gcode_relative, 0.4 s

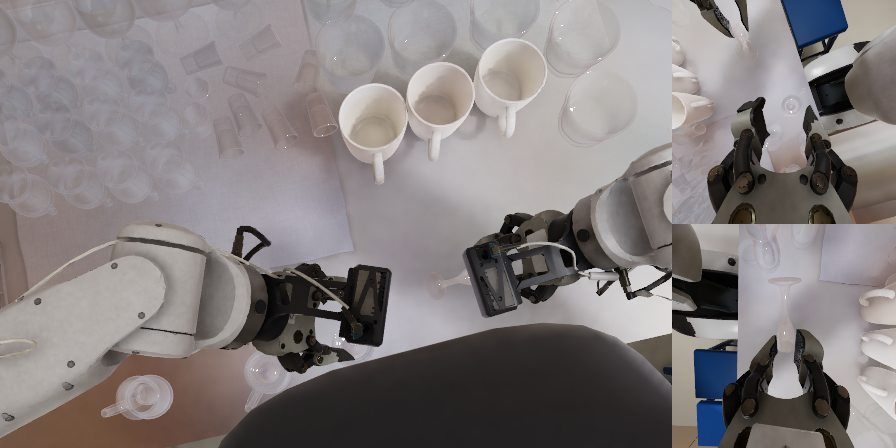R 275 -172 111, -1 60 -80, 100 7 4, 23. L 244 -3 162, -19 -62 -76, -94 33 -3, 48. Camera 189 18 971, 20 -4 -98, -21 -98 0

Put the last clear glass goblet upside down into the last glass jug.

T1 G91 G1 X27.2 Y107.5 Z25.8 A16.0 B2.8 C-3.1 S0.0
T2 G91 G1 X49.9 Y38.3 Z34.5 A-24.0 B7.4 C12.6 S48.3
